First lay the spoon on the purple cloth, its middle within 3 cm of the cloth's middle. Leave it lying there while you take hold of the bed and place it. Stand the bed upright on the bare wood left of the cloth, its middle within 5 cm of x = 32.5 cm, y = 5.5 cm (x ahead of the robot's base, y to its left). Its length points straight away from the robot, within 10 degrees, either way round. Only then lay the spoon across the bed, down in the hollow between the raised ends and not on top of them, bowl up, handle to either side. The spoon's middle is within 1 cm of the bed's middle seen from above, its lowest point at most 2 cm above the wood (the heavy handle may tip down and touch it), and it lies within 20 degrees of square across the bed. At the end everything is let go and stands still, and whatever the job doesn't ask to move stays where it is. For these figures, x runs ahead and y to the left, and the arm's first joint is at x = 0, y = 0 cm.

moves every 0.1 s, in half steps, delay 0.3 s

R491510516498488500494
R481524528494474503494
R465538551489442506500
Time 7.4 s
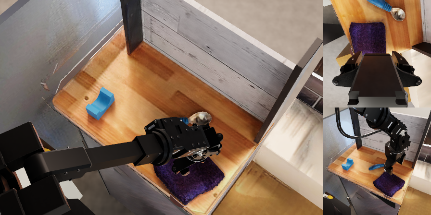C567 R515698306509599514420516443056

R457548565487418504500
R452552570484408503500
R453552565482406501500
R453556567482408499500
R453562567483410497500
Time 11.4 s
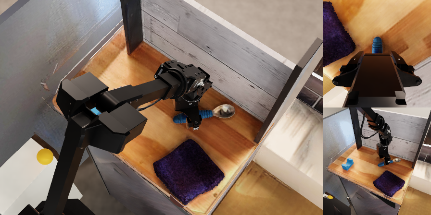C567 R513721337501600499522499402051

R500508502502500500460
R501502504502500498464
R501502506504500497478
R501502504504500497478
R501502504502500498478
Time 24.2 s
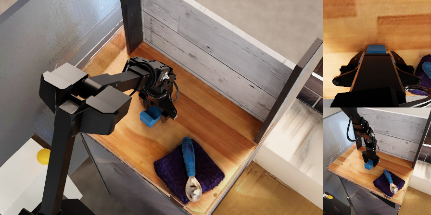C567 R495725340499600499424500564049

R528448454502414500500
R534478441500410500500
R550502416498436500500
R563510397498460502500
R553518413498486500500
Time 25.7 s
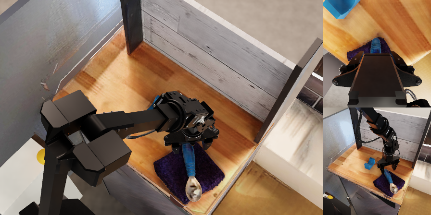C567 R512715317501600500401500484049

hold
R500516502498500502500
R501532504
R500536502
R500528502
R501516504500500500460
R503506504500500500460
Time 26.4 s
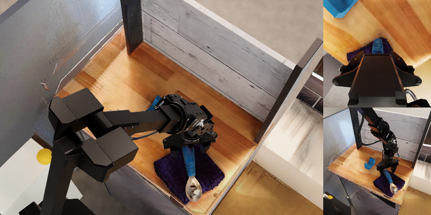C567 R512719317499600498401499485049

R503500504500498500465
R503498506500498500478
R501500506500500500478
R503498504500500500478
hold
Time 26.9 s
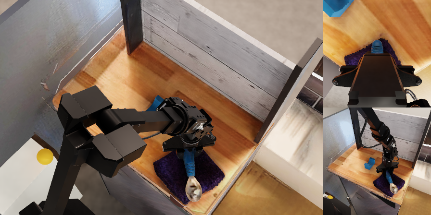C567 R512722316498600498401498485022

hold
hold
hold
hold
R498480502
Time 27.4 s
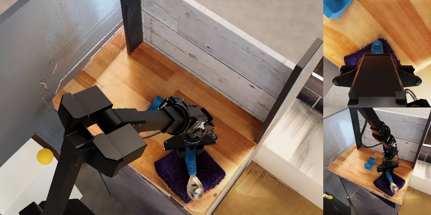C567 R512722317499600498401499485022

R497460505
R471452532495480497490
R450454562493464495490
R426472587488438492490
R416488597486422488490
R410502596484426489490
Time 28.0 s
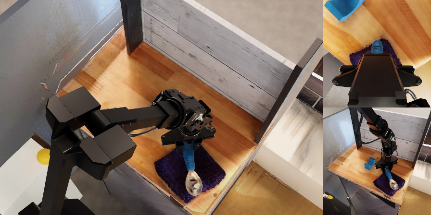C567 R508715322499600495403498476022

R411512593486430490490
R432522563489454494490
R454526539493474495490
R478516514496488499490
R492506501
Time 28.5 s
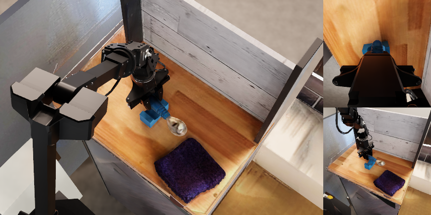C567 R492714342512599490427501431022

hold
hold
R497514496497500496490
R497528494
R497532492
R497528494
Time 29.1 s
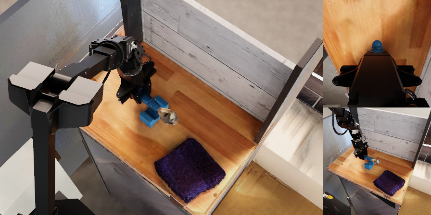C567 R488717345514598487433500426022

R499516496
R498506498
R498502498500498498519
R500502498500498498519
R498502498500498498515
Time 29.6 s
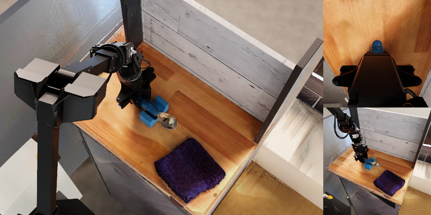C567 R488722345514598486433500426022

hold
hold
hold
hold
hold
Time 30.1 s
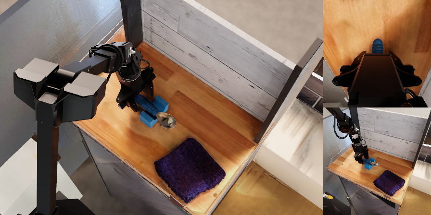C567 R488722345515598486433500426040

R500480500
R502460500
R495436507500500500516
R488422512500500500516
R478438522502500502508
R471460530
R479480518
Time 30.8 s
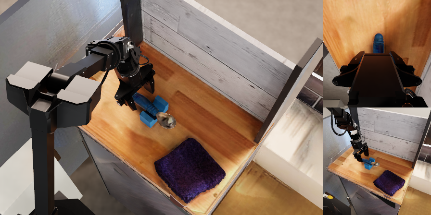C567 R487714345517597485433500426055

R489490508
R496492503
R498492502
R498494502
R498494500
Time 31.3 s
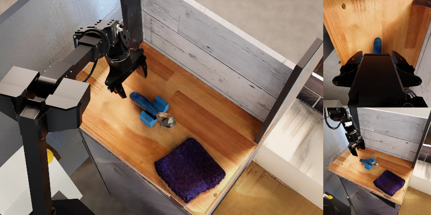C567 R484709348517598487435501424055

R498494500
hold
hold
hold
hold
hold
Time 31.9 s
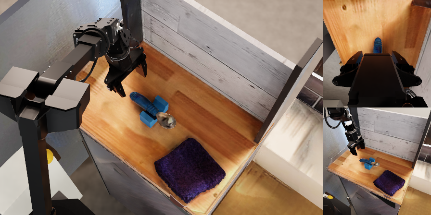C567 R483708349516598486434500425055

hold
hold
hold
hold
hold
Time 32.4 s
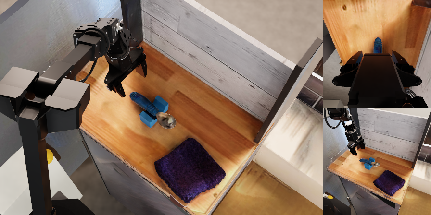C567 R483708349516598486434500425055

hold
hold
hold
hold
hold
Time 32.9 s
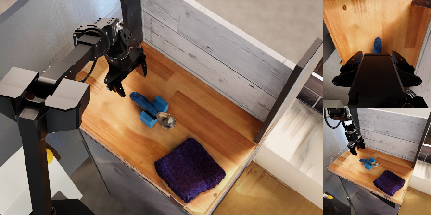C567 R483708349516598486434500425055

done
